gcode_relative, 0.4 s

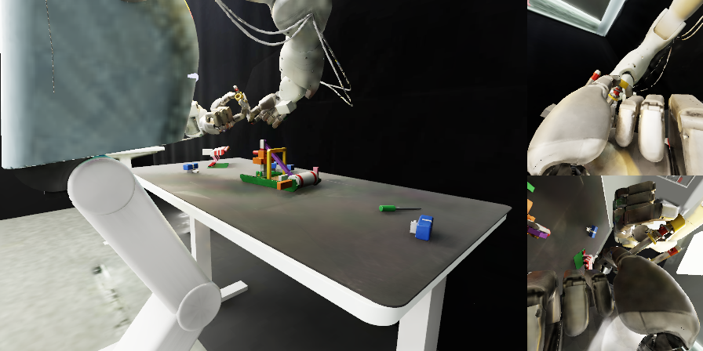R 450 87 207, -62 59 -52, -78 -47 40, 11, tips -33 -86 197, -30 -102 197, -18 -75 101, 2 -78 93, 20 -85 82. L 372 49 275, 4 -69 73, 12 -72 -69, 17, tips -43 87 193, -43 113 194, -21 77 100, 0 79 94, 18 86 83. Camera -139 -683 200, 63 75 -19, 77 -64 0

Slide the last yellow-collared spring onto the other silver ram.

T1 G91 G1 X-0.4 Y0.0 Z0.1 A0.0 B0.0 C0.0 S0.0
T2 G91 G1 X2.6 Y1.5 Z-1.5 A0.0 B0.0 C0.0 S0.0
